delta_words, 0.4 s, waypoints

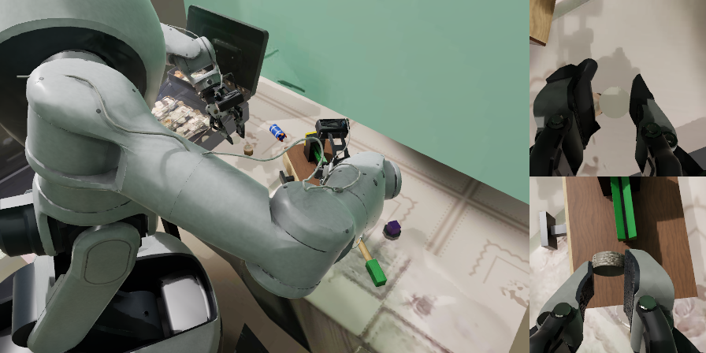R 147 722 676, -18 65 74, 98 8 17, 22. L -81 758 830, 45 68 -57, -87 19 -46, 23. Camera 844, 0 74 67, 100 0 0

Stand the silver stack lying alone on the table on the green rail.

R left 3 up 9 away 52 tipaway 15 ccw 5 tipright 1 close 14 L right 46 down 19 near 115 tipaway 2 ccw 3 tipleft 3 close 6
